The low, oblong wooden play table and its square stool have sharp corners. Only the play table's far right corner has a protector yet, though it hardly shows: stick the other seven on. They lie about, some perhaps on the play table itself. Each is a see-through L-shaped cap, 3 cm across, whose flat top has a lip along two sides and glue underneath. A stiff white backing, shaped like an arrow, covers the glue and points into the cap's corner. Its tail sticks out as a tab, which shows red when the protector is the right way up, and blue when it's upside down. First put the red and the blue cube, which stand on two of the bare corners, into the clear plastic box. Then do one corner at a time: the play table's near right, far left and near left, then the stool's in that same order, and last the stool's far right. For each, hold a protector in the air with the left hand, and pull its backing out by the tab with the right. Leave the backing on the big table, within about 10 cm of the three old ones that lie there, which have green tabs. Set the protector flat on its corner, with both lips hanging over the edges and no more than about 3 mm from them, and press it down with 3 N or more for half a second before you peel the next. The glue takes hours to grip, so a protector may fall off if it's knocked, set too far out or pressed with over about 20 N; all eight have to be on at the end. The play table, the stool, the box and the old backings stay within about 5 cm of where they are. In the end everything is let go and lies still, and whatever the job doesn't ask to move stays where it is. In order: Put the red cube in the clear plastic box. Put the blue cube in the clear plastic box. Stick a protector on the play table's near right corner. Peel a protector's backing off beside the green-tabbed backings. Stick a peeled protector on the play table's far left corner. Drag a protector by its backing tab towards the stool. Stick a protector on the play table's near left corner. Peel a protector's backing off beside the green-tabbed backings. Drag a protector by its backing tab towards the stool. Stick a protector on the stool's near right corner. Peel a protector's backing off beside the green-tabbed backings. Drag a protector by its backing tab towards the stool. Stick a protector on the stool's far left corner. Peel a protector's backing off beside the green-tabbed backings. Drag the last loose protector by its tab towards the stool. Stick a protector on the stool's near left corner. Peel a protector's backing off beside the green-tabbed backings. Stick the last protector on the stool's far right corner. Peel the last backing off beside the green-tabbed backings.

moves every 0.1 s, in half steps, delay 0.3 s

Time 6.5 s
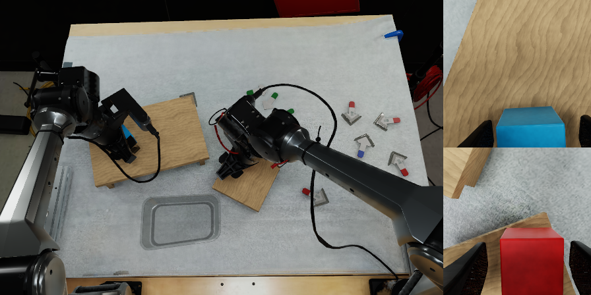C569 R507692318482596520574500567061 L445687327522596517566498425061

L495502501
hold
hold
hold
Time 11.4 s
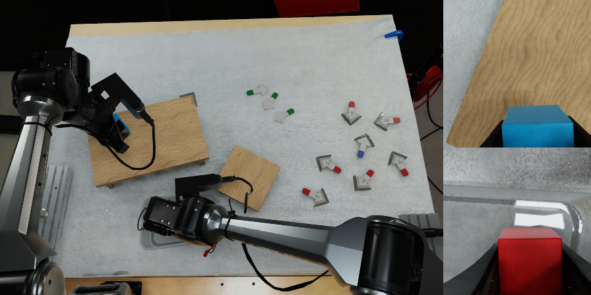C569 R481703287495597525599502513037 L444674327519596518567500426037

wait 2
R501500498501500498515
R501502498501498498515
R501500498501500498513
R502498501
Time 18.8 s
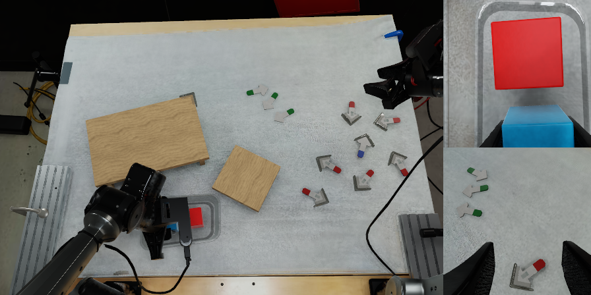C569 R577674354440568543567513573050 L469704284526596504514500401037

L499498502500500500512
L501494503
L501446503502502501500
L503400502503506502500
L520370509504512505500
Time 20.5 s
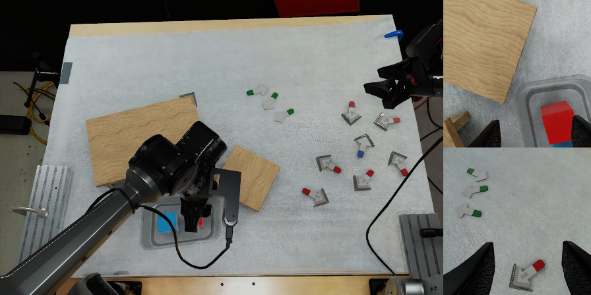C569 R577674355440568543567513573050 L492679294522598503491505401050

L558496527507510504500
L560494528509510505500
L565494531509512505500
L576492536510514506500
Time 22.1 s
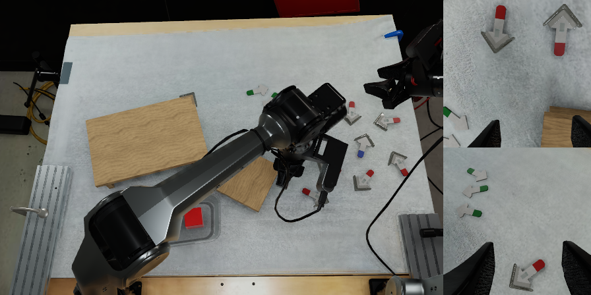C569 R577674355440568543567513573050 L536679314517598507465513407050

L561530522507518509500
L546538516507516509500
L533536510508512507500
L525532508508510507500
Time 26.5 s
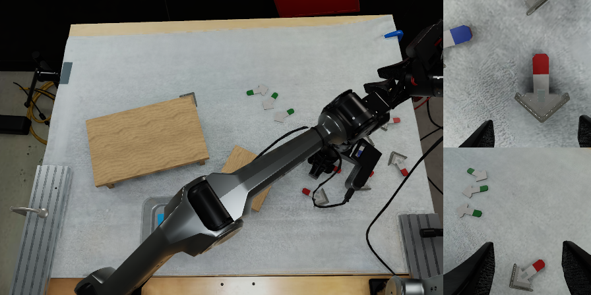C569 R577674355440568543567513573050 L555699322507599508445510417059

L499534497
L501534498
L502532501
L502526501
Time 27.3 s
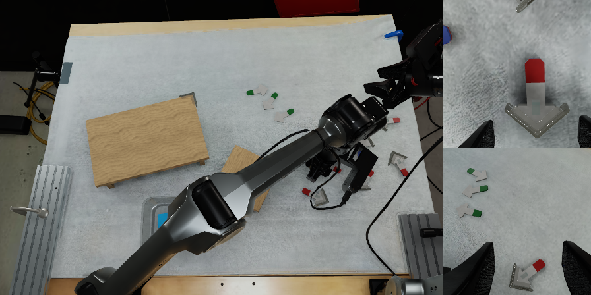C569 R577674355440568543567513573050 L555704321504600506445508417059

L500520500
L499518497
L498514499
L498508499
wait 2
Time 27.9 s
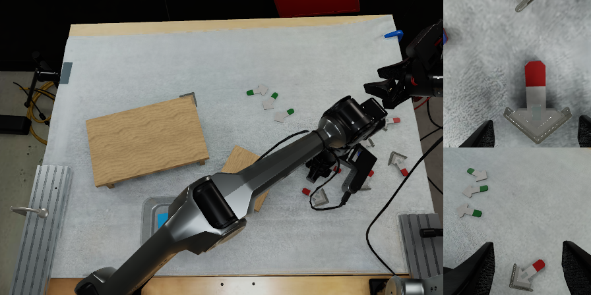C569 R577674355440568543567513573050 L555706321504600506445507417059

hold
hold
L504500498
L504502498
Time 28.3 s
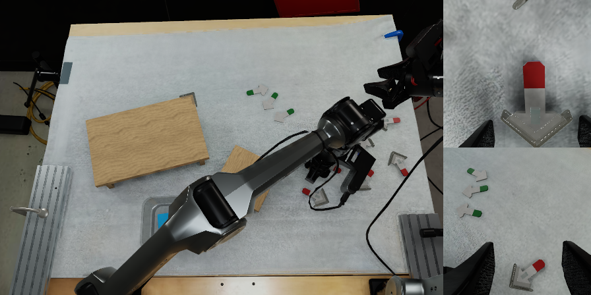C569 R577674355440568543567513573050 L555707321504600506445507417059

L504502498
L504500498
L504500498
L504502498
L504500498
L504498498
L504498498
L504498498
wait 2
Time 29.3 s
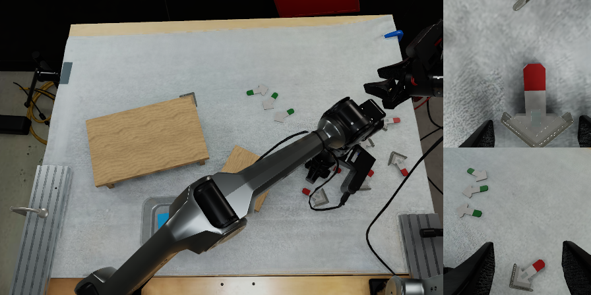C569 R577674355440568543567513573050 L555707321504600505445507417059

hold
hold
hold
hold
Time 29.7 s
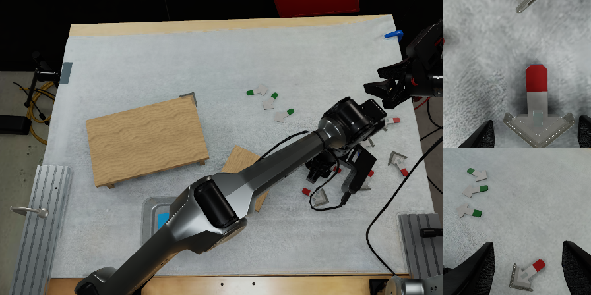C569 R577674355440568543567513573050 L555707321504600506445507417059

hold
R500500500500498500479 L498500499499500502460
R500500500500500500479 L498502499499500502460
R500500500500500500489 L498500499499500502460
L498500499500500500460
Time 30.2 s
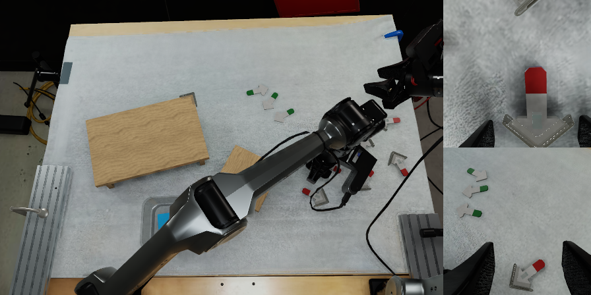C569 R577674355440568543567513573045 L555707321504600506445507417052

L498498499500500500460
L498498499500500500460
L487472506500496496490
L476444514500490493490
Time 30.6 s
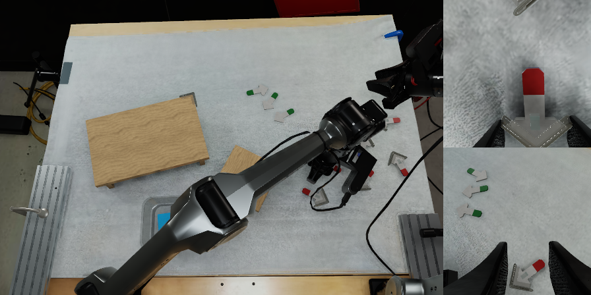C569 R577674355440568543567513573030 L555707321504600505445506417044

L473430519500488488490
L459430534496476484490
L442438543489466479490
R475504483506486506500 L434452549487460478490
R449508468510474511500 L434458552489460475490
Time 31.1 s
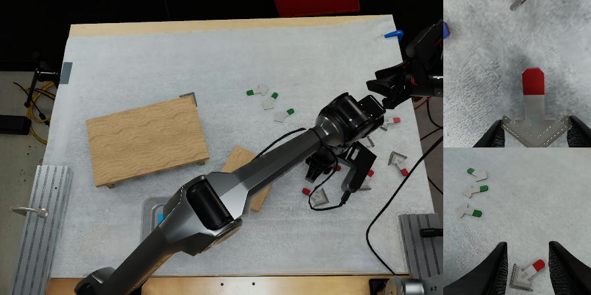C569 R577674355440568543567513573030 L553700321506600504448507415044

R449506468510474511500 L455468541493470480490
R438506463515470514500 L459468538494472478490
R431504459519466516500 L456466539493470477490
R440504467515472514500 L463472531495476481490
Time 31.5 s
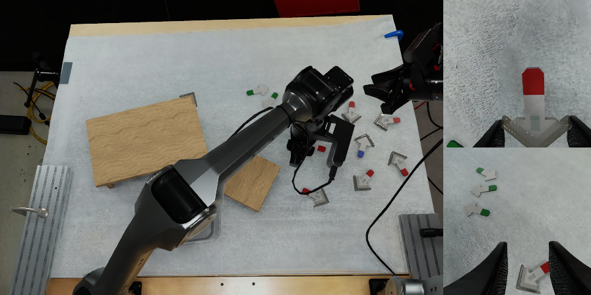C569 R574675352436565540562513577030 L542693327516599499467504406044

R437504465516470516500 L464470534497476482490
R432506462518466517500 L459470538497474482490
R444504469515472514500 L472476528497482485490
R439506469517470515500 L473476526499484486490
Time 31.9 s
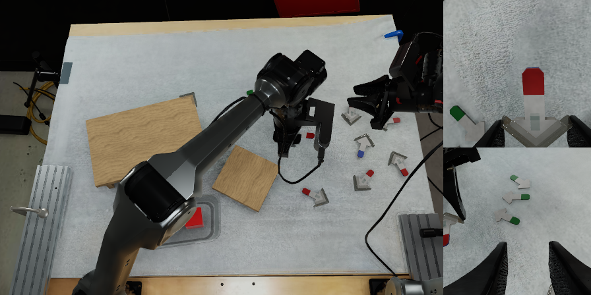C569 R565676346426557534549512586030 L535690331525597497482502402044

R431510468518466517500 L473478526499484486490
R422514468518462520500 L481482521500488488490
R424520471516464521500 L490484517502492492490
R441522479510470518500 L496488511503496495490
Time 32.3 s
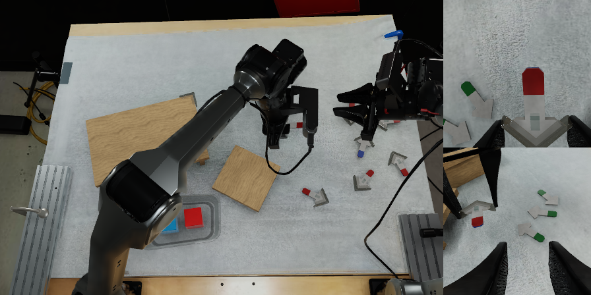C569 R556676341417548527534507594030 L530687335532595497492500400044

R450522487506476513500 L498490508
R458520492504482509500 L498490508
R463514496503484506500 L499490509
R468510500504486505500 L499490509
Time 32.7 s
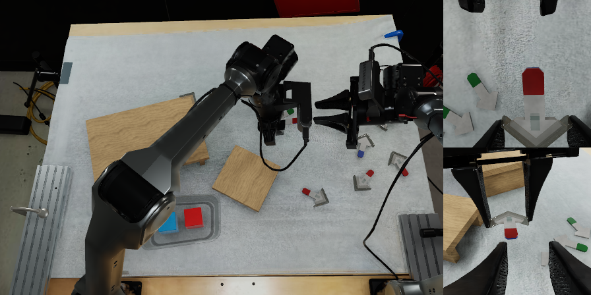C569 R545678337409538515517501599030 L528686336534594498496499400044

R478508501502490504500 L499494506
R480510498501492503500 L498496503
R480510498499494502500
R478512498499492502500
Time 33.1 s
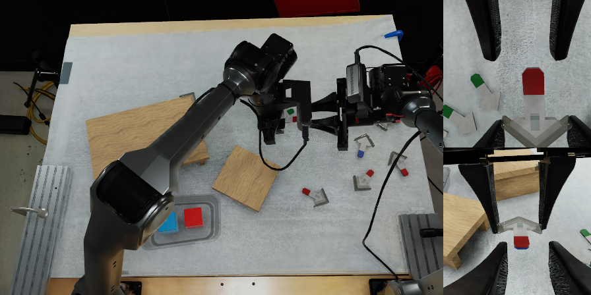C569 R541680337407535509509499600030 L528686337536593499496500400044

R477512500499492502500
R479510499499494502500
R485508498
R489506498
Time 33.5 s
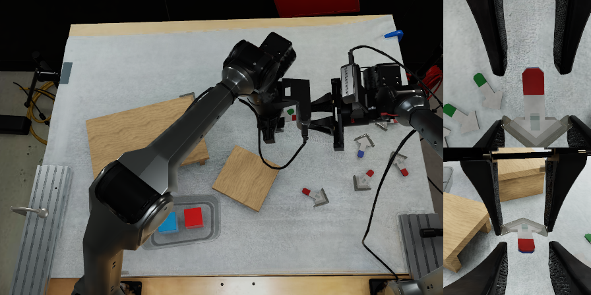C569 R538681337407535506507499600030 L528685337536593499497501400044

R491508499
R492508498
R492508498
R492508498
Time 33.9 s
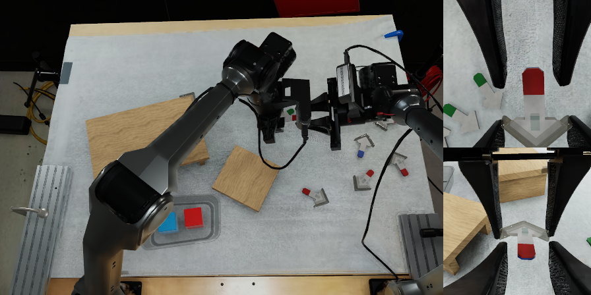C569 R537681337406535505505498600030 L528685337536593499497501400044

R495506497
R497504498
hold
hold
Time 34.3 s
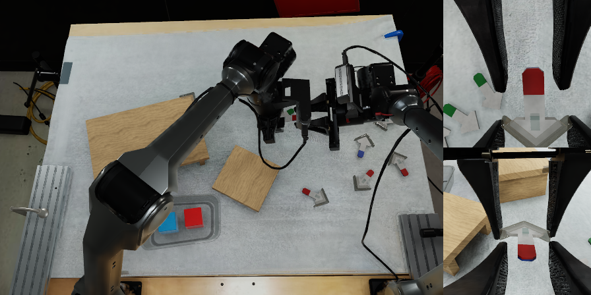C569 R536682337406535505504499600030 L528685337536593499497501400044

hold
hold
R500500500500500500471 L500502500
R500500500500500500471
R500500500500500500485
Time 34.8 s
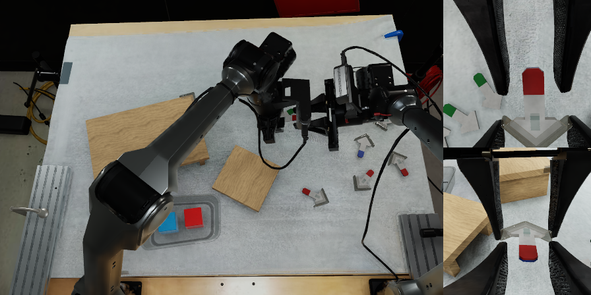C569 R536682336406534504504499600030 L528685337536593499497501400044

R500500500500500500490
R502500501500500500490
R500500500500500500490
hold
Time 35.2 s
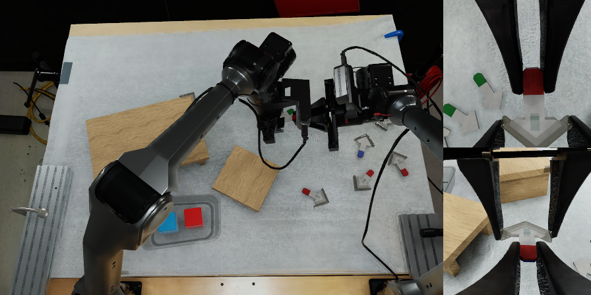C569 R536682336406534504504499600011 L528685337536593499497501400044

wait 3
R509496501
R519494500
R529488498
R540484498
R554480499 L495502504
R563476500 L492504505
R551490521500506496490 L484504500494482506490
R528506540498508487490 L481504493492466505490
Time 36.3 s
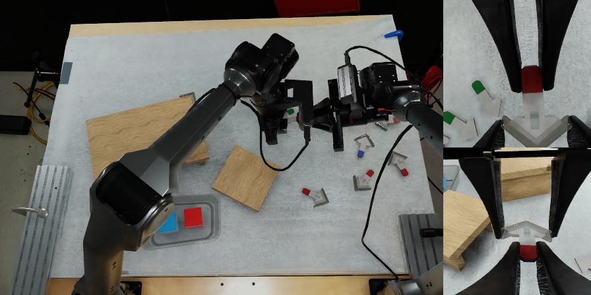C569 R539681336406535502503500600011 L530685336538593499495501400044

R504524551495512481490 L480502486491456504490
R491534558495516474490 L484494484492454502490
R482538559496518472490 L489490487494452499490
R478538561497518470490 L491488488494452499490
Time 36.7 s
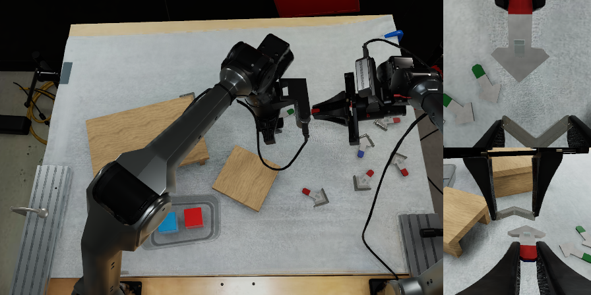C569 R546679339407536506506500600011 L526686336534594500507497400044

R479538559498518471490 L492490486494452499490
R482538559498518471490 L494490487494454499490
R486538552499518474490 L495490485494454499490
R489538547498518476490 L495492485496454500490
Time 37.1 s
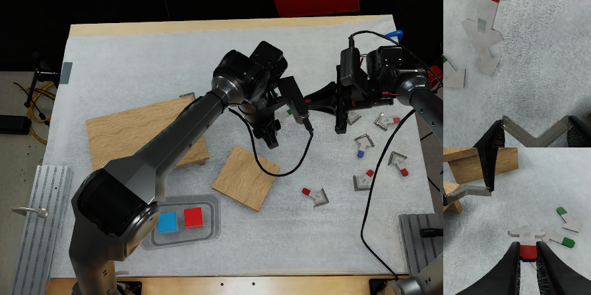C569 R543685348414549512514501599011 L522686334532595504535492406044

R491536539499516478490 L493492484496454500490
R494534534500514481490 L493492484496454500490
R497532524500510484490 L493490484494454499490
R500530519502506489490 L493490484494452499490
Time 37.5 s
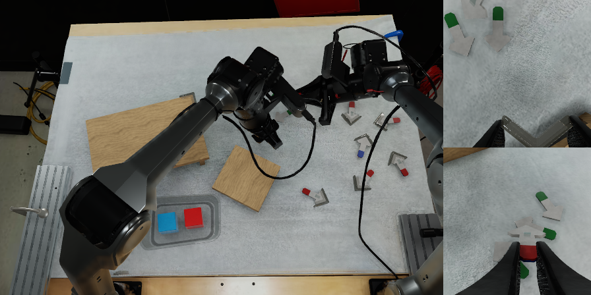C569 R540691355422560517522501597011 L519686332528596508559489420044

R502526513502504492490 L493490484494452499490
R503524511503504495490 L493492484496454500490
R502516508503504495490 L493492484496454500490
R504510505 L491492483496454500490
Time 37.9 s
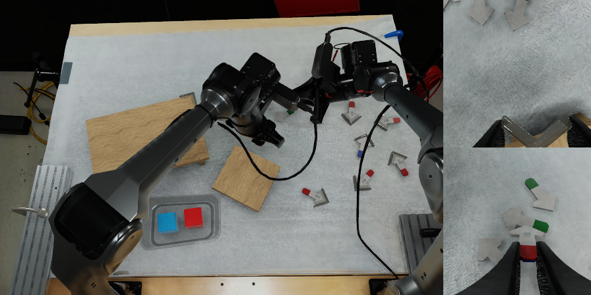C569 R539697358427565519526501596011 L515685330524596511579487440044

R503508502 L491492483494454499490
R504508500 L491492483493454500490
R504506500 L490494482493454500490
R504506500 L487494478492454502490
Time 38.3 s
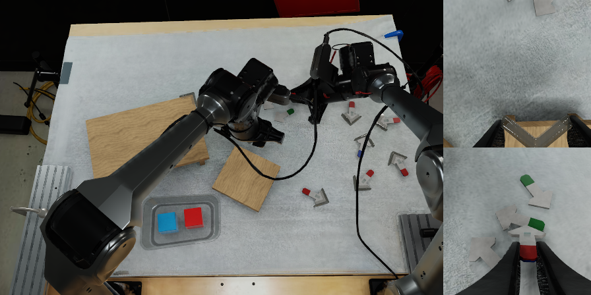C569 R538699359427565521527499596011 L512685327521597513592485464044

R504506500 L485494477492454502490
L487494478492454502490
L487494478492454502490
L487494478492454502490
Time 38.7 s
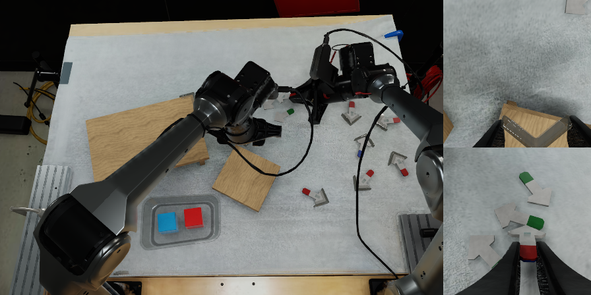C569 R539699359428566521528499596011 L510684325516598513598485491044

L485494477492454502490
L485496477492454502490
L484496479492452502490
L484496479491452504490
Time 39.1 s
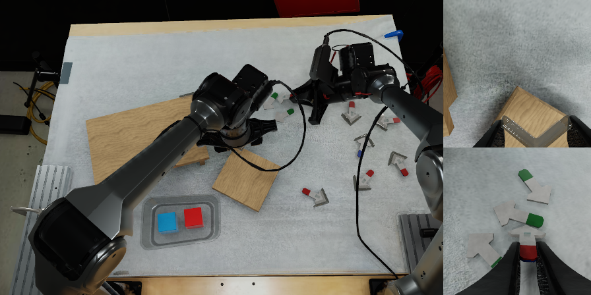C569 R539700359429567522528499596011 L506684323512599512597486519044

L482494480491452504490
L482494480491452504490
L481494482494452503490
L478496482494452503490
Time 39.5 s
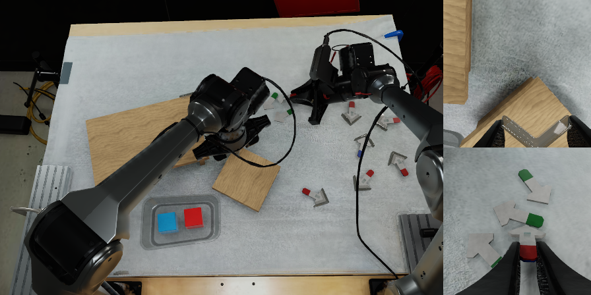C569 R539700359429567522528499596011 L504684320507599509589489545044

L484496488496468502490
L486498489495472501490
L487496487495472501490
L487496487494470503490
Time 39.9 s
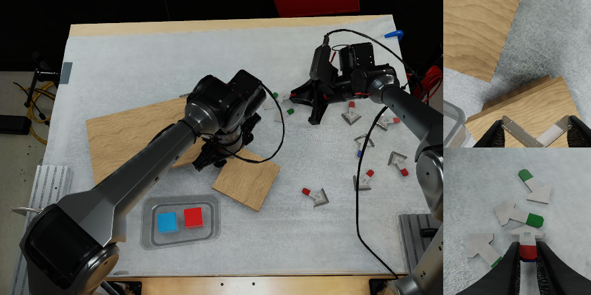C569 R539700359429567522528499596011 L501683317504600506574493567044

L488496486494468503490
L488496486494468503490
L487496487495468501490
L492496490496480500490
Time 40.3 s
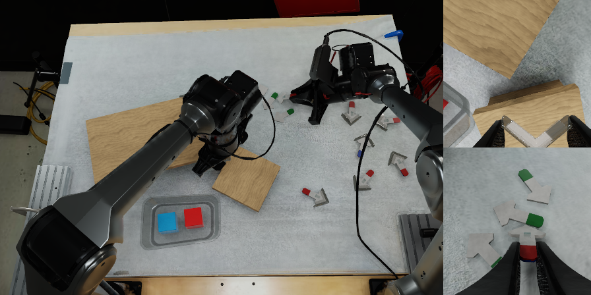C569 R539700359429567522528499596011 L498683316502600503562496578044

L495498492497490501490
L501498494
L501498494
L503498495
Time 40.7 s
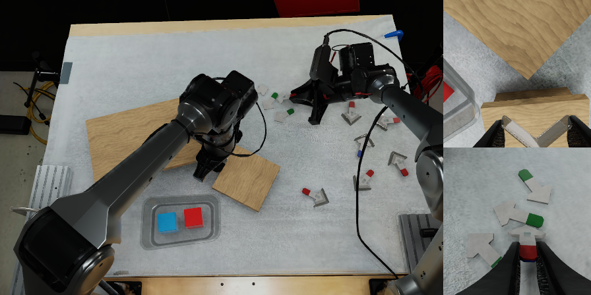C569 R539700359429567522528499596011 L496683315500600501549499587044

L503498495
L503498495
L502498497
L504498498
hold
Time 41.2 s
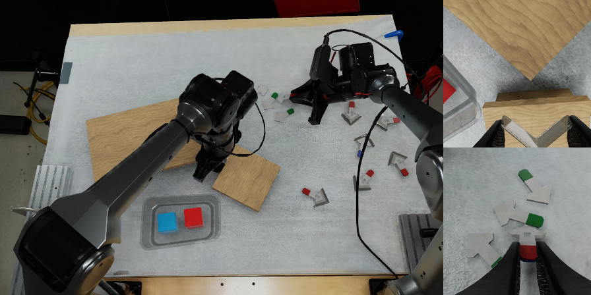C569 R539700359429567522528499596011 L496683315500600501548499587044

R500498500500500500519 L492518505
R500498500500498500519 L479536511
R500496500500498500514 L477544515
R499496502 L477542519
R511470490496504500500 L477528523
